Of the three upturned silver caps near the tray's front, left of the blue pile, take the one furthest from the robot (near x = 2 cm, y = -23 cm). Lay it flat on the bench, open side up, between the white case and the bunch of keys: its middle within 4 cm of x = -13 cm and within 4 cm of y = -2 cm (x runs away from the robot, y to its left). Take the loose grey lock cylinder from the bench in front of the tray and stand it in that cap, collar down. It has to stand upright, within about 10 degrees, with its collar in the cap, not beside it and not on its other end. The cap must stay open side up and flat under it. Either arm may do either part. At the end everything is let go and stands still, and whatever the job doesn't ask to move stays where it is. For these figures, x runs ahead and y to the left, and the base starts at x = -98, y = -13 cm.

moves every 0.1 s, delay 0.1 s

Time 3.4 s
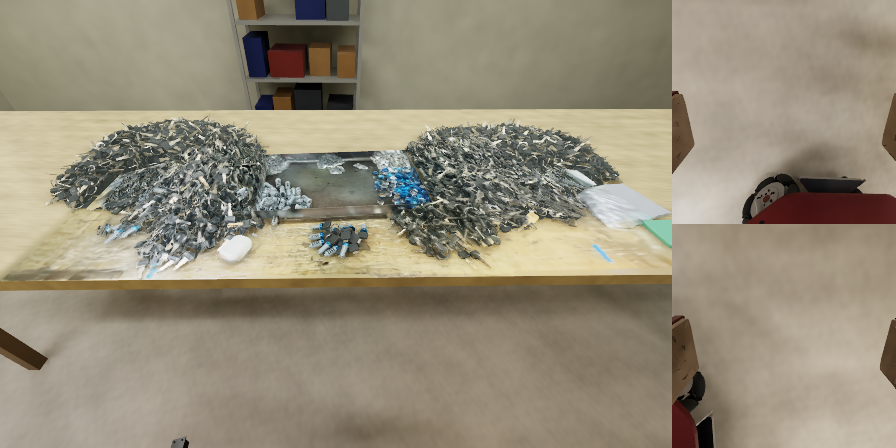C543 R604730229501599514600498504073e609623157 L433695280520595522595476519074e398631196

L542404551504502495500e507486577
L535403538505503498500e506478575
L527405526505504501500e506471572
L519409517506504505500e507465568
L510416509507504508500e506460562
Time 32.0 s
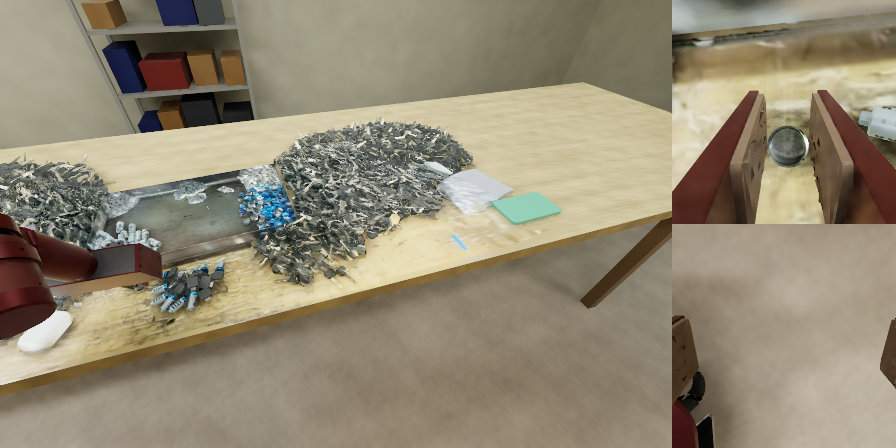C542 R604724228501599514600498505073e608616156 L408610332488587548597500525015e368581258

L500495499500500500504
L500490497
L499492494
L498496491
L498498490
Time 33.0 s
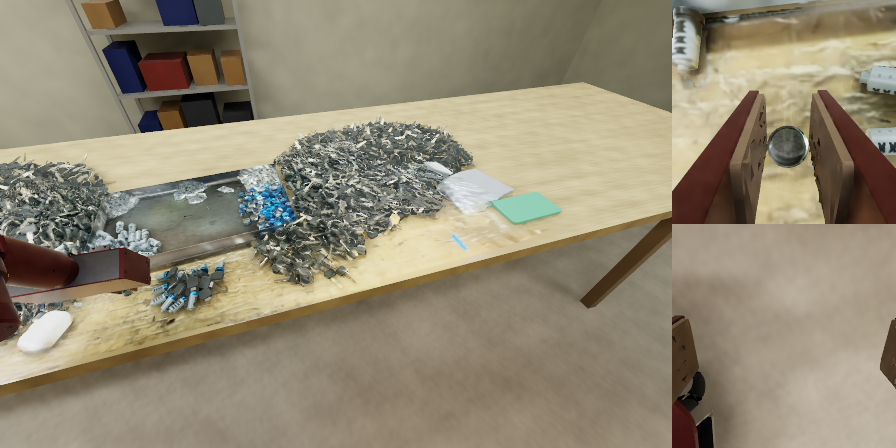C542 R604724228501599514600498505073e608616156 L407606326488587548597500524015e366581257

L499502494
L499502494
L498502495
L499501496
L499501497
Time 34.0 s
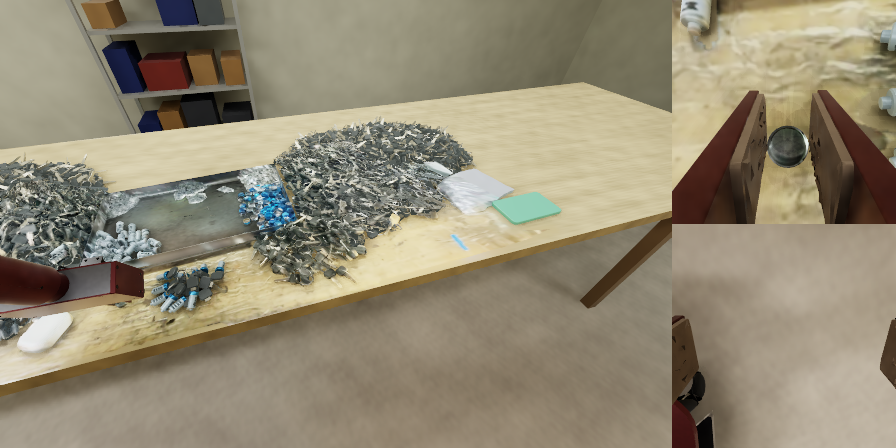C542 R604724228501599514600498505073e608616156 L407608321488587548597500524015e365583255

L499501499
L499502499
L500502499
L500502499
L500502499
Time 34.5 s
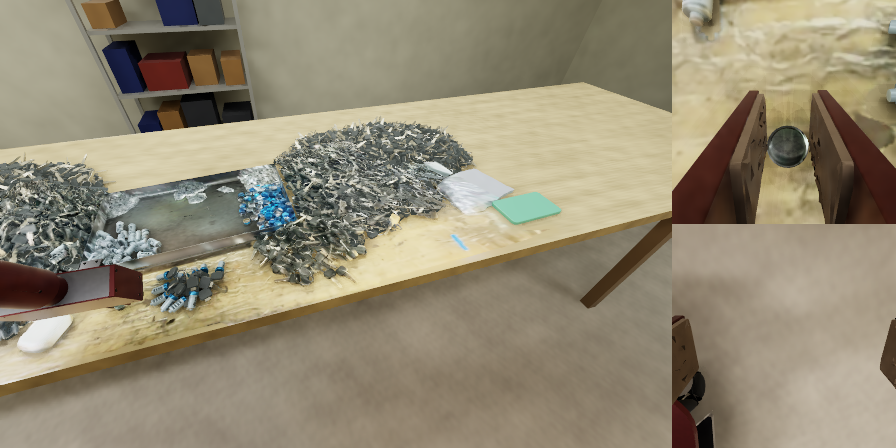C542 R604724228501599514600498505073e608616156 L406609320488587548597500524015e364584254

L500502499e504506498
L500502499e504507498
L500503499
L500502499
L500502500
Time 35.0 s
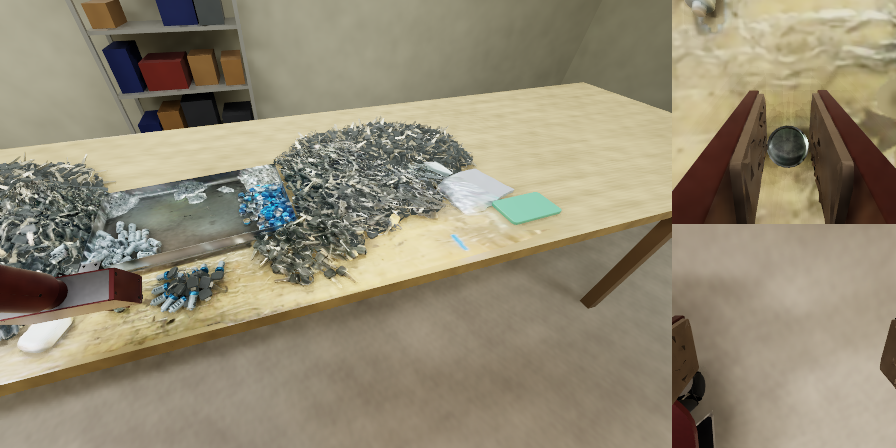C542 R604724228501599514600498505073e608616156 L406610320487587548597500525015e365585253

hold
hold
hold
hold
L500500500500500500514
L500500500500500500511
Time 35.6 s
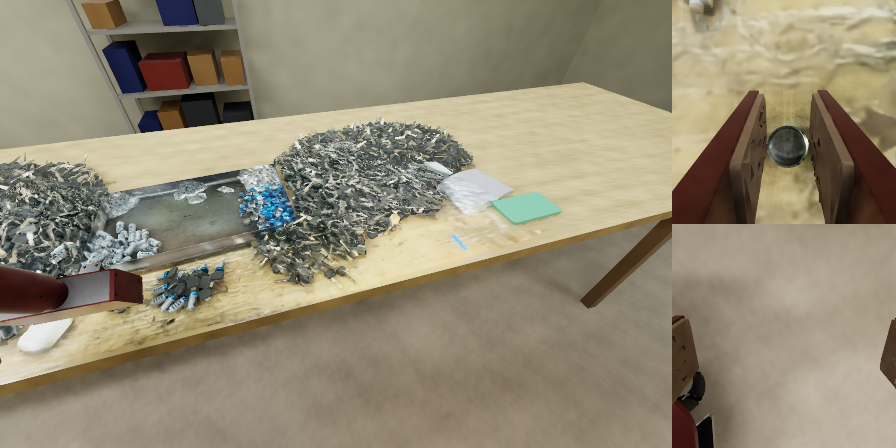C542 R604724228501599514600498505073e608616156 L406610320488587548597500525024e365586253

hold
hold
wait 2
L499495500
L499491501
L495491505504501501500
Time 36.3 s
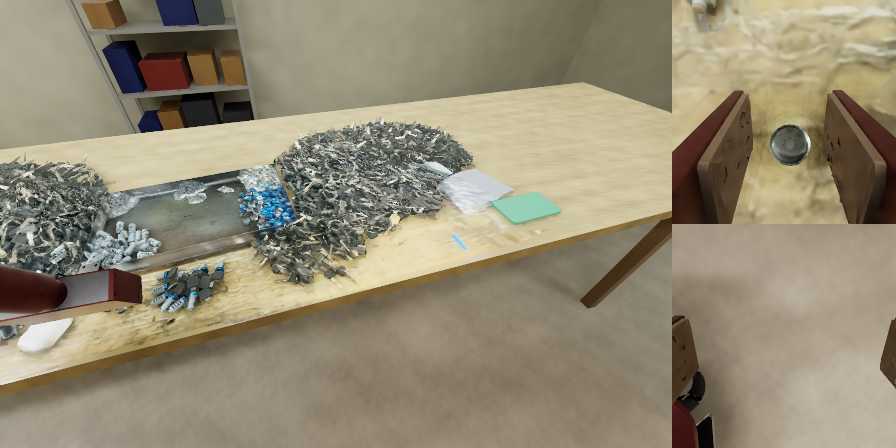C542 R604724228501599514600498505073e608616156 L405609320487587548597500525026e364586252

L491492507508501502500
L490492507510501502500
L491493507509501502500
L491494507508501502500
L490493507509501502500
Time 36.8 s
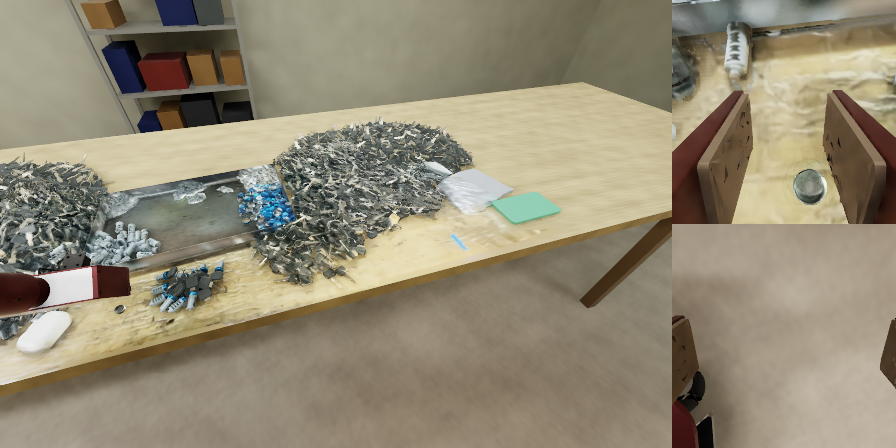C542 R604724228501599514600498505073e608616156 L401604324486577562597499523026e360586249

L490493507510501502500e493509486
L491493506509501502500e495510487
L491494506508501502500
L490493507509501502500
L490493507510501502500
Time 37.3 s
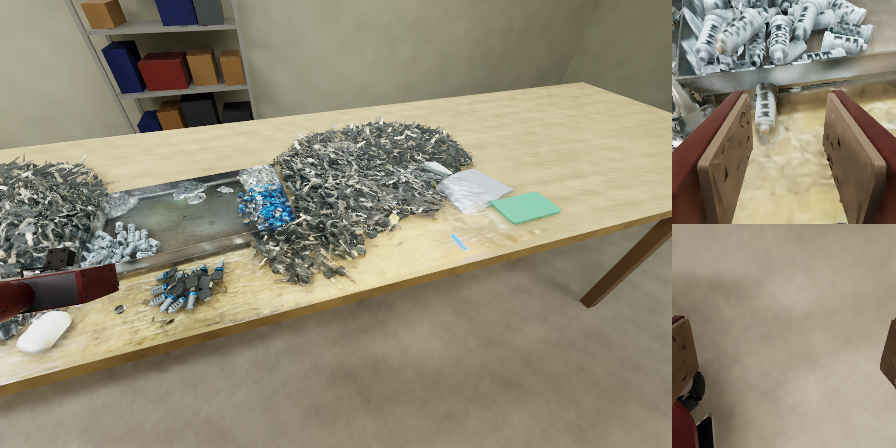C542 R604724228501599514600498505073e608616156 L396599328485564575598499520026e355589242

L491494506509501502500
L495497503504500501500
Le503505499
Le504505499
hold
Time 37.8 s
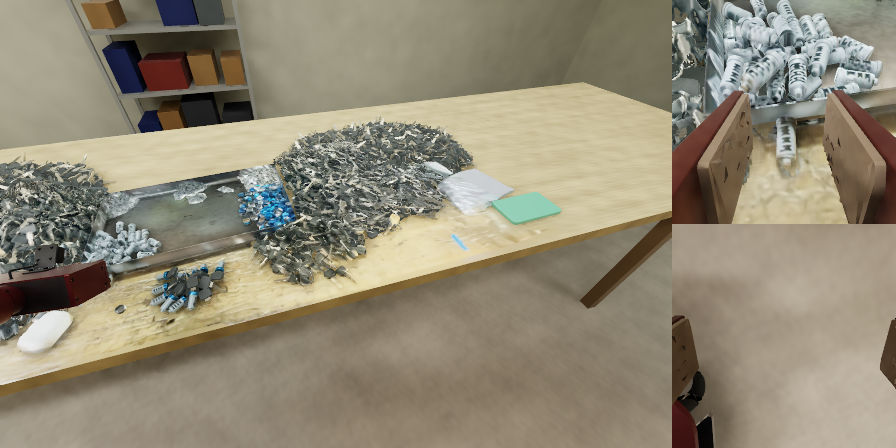C542 R604724228501599514600498505073e608616156 L394598330484558580598500519026e353591238

hold
hold
L499504501
L499508503
L499509503
L499508502
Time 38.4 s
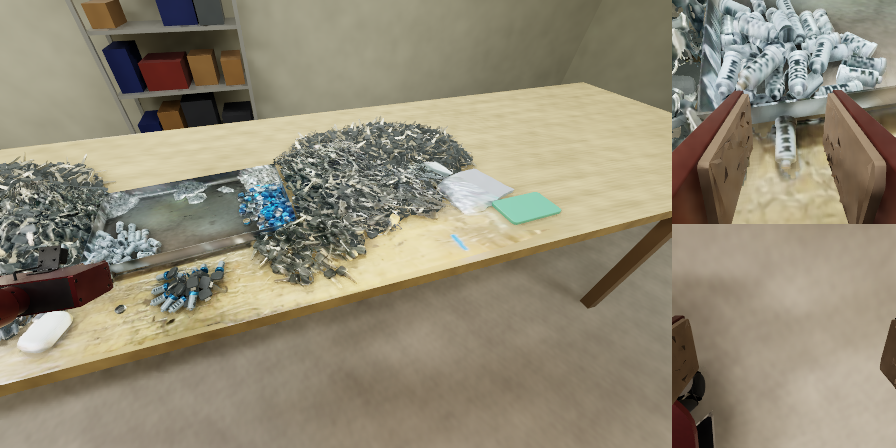C542 R604724228501599514600498505073e608616156 L394600331484558580598500519026e353592237

L500507502
L500506502e504508496
L500506501e505509495
L500506501
L499505501
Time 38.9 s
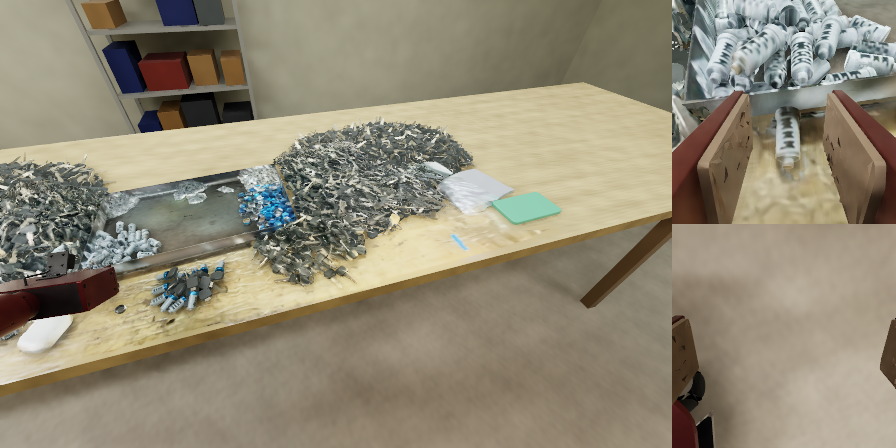C542 R604724228501599514600498505073e608616156 L393604332484558580598500520026e354594235

L500504501
L500504501
L500503501
L500503501
L500503501e504506496
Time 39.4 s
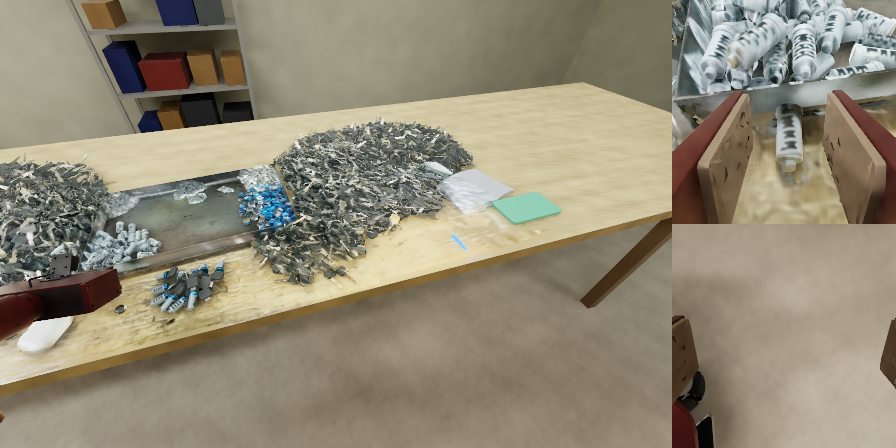C542 R604724228501599514600498505073e608616156 L393605332484558580598500520026e354595234

L500502501e504507496
L500503501
L500502501
L500502500
L500502500
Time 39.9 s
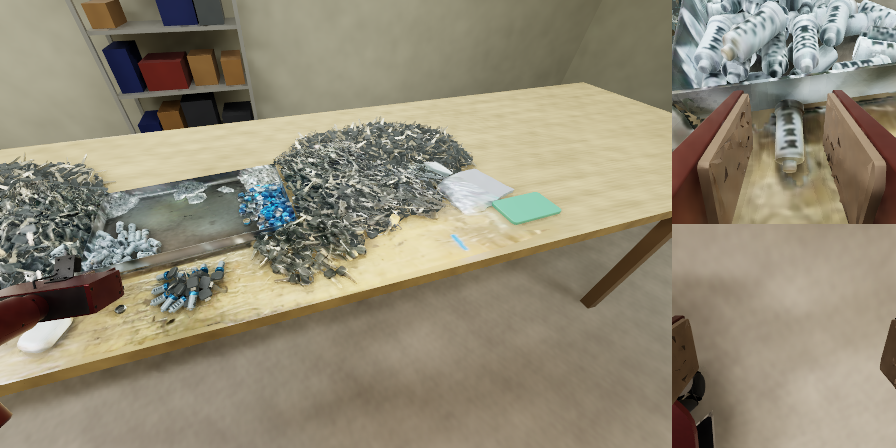C542 R604724228501599514600498505073e608616156 L393607333484558580598500520026e355596233

L500503501
L500503501500501500500
L500502500
L499502500e505506497
L499502501e506507497
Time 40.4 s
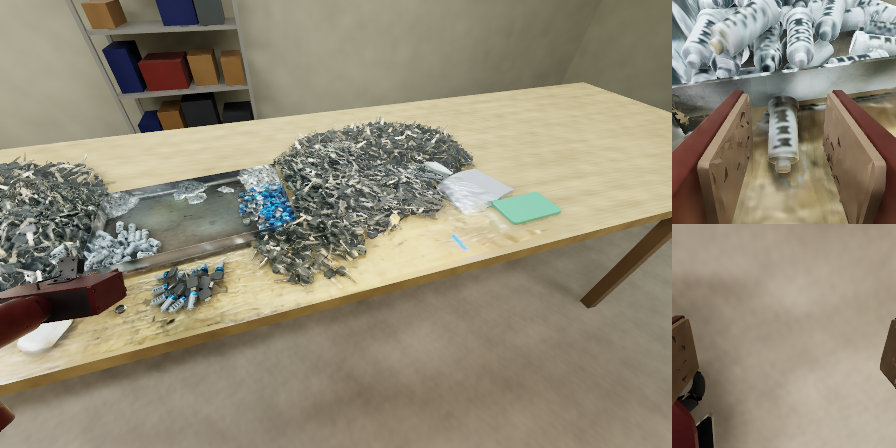C542 R604724228501599514600498505073e608616156 L392608333485558580598500519026e355597233

L501502501
hold
hold
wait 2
L501501499
L501502499
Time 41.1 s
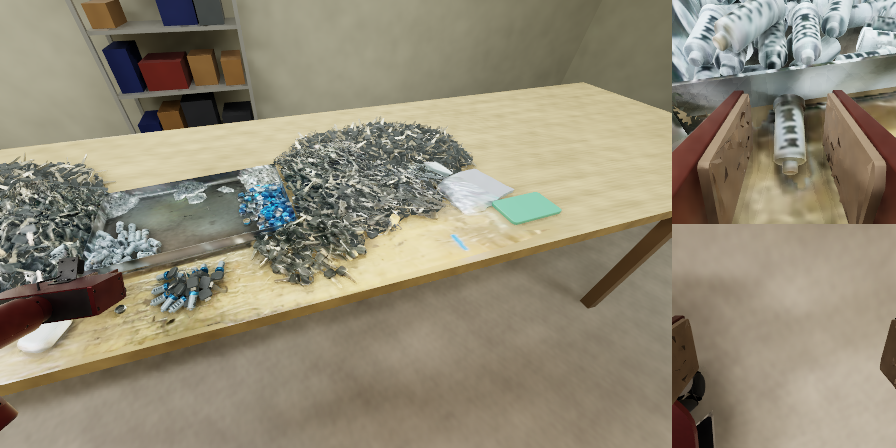C542 R604724228501599514600498505073e608616156 L393609333485558580598500519026e356598232

hold
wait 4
L500500500500500500494
L500500500500500500494
L500500500500500500489
L500500500500500500489
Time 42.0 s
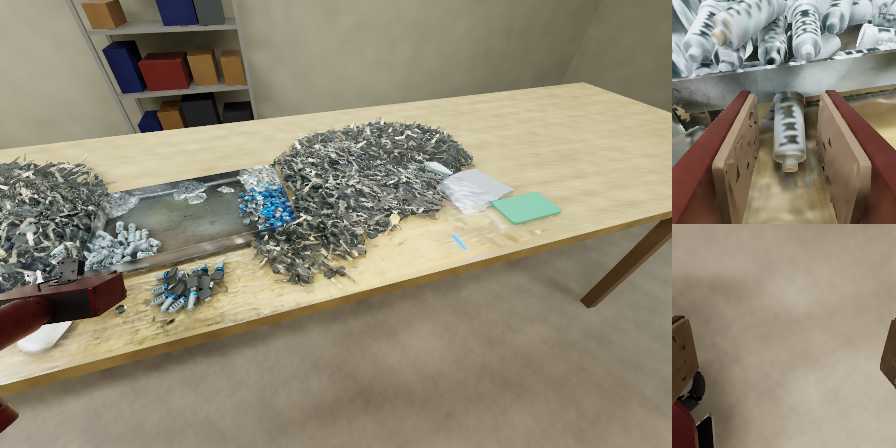C542 R604724228501599514600498505073e608616156 L393609333485558580598500519017e356599232

L500500500500500500492
L500500500500500500493
L500500500500500500494
L500500500500500500495
L500500500500500500495
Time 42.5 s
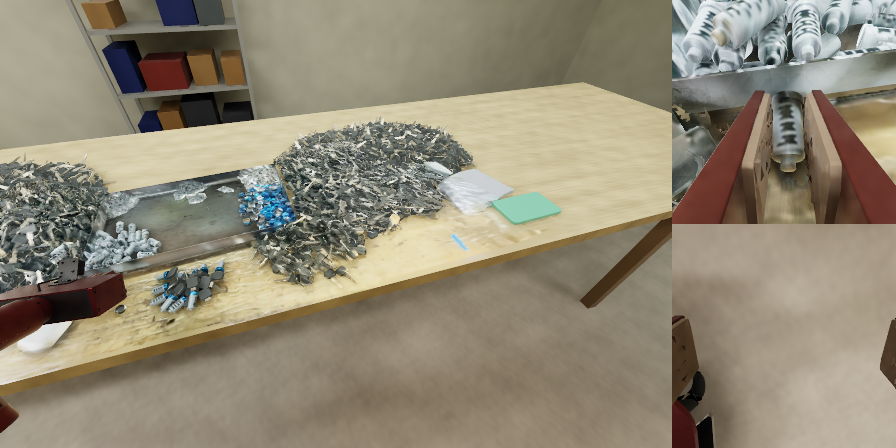C542 R604724228501599514600498505073e608616156 L393609333485558580598500519011e357599232

L501495497498498499504
L502490495495496498500
L503487495494496498500
L503488496496497499500
L504492496493494497500
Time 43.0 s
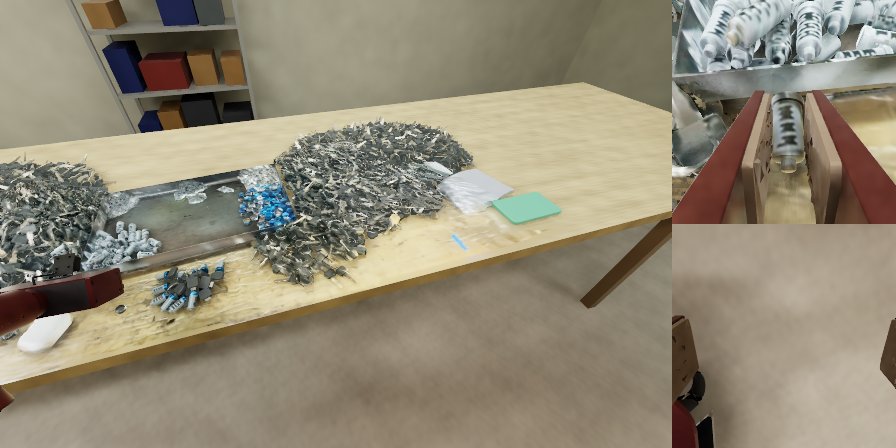C542 R604724228501599514600498505073e608616156 L393605331481564574597500524011e361596240

L505495495488491495500
L506494495487491495500
L507493495487490494500
L507494495487490494500
L507494495487491495500
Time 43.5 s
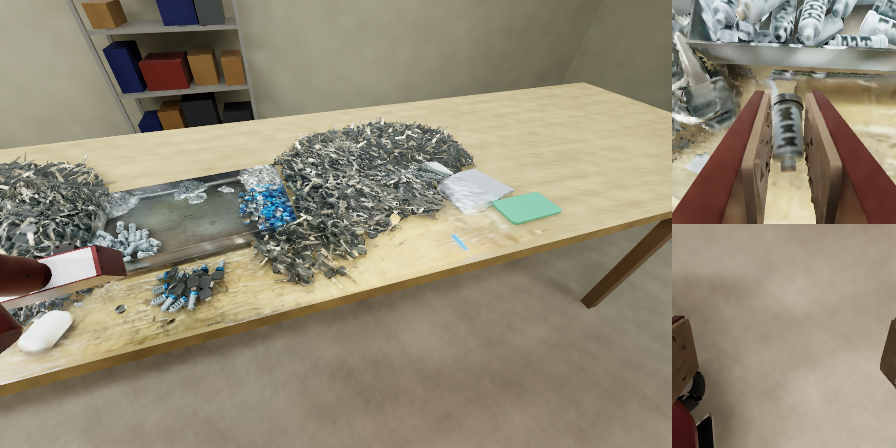C542 R604724228501599514600498505073e608616156 L396603327477582552591498542011e372590254

L506494495487490495500
L506494495487490494500
L507496495489490492500
L507498495490490491500
L506500495490490490500
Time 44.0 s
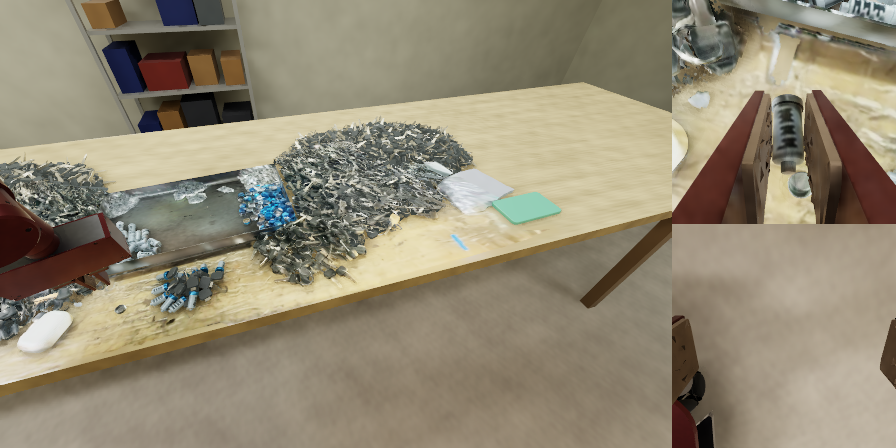C542 R604724228501599514600498505073e608616156 L399601324482594527580498560011e382583264

L505500495491490490500
L505500495491490490500
L505500495491490490500
L503500497495494494500
L503499498496495495500
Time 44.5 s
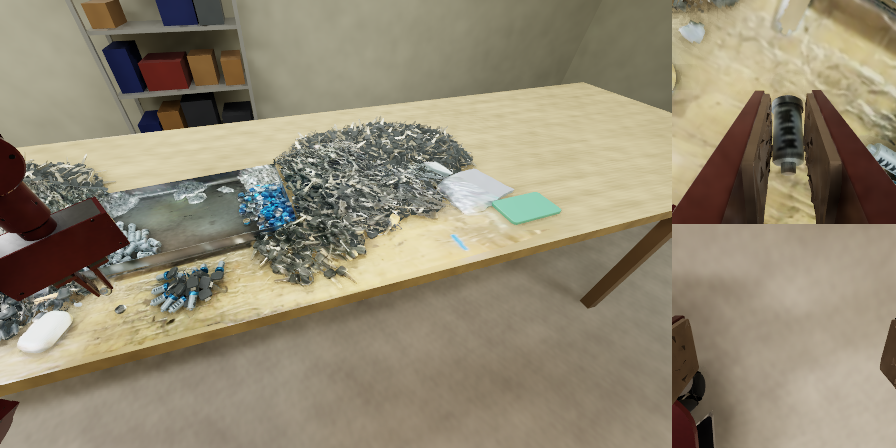C542 R604724228501599514600498505073e608616156 L401602322494599511568496573011e386579267

L504500497494493493500
L504500497494493494500
L503500497494494495500
L503500497495495494500
L503499497496495494500
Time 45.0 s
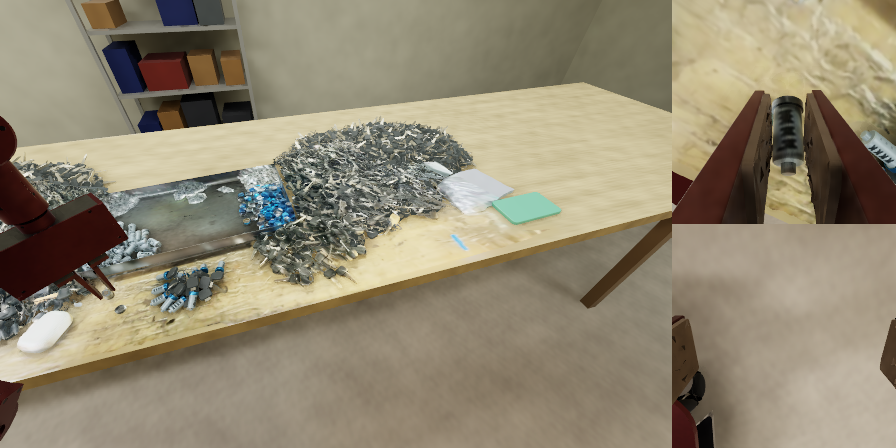C542 R604724228501599514600498505073e608616156 L403602320505600501559497581011e387577269

L502499498496495496500e494495501
L501500499498497498500e493495500
L501500499498498498500
L502500498496496496500
L502500498496496496500
